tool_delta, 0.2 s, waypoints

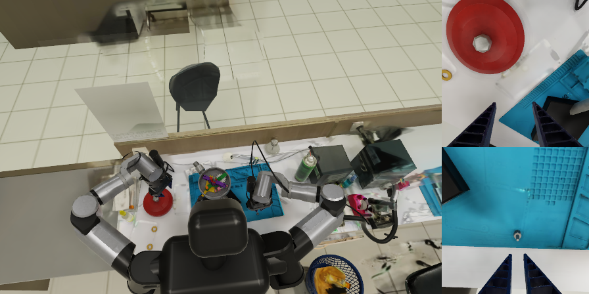R 160 1251 361, 0 100 0, 97 0 22, 16. L -297 1166 433, 5 100 2, 60 -4 80, 48. Camera 1323, -2 86 51, 100 2 0

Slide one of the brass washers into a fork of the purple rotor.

R500500500500500500501 L502409562505503513501
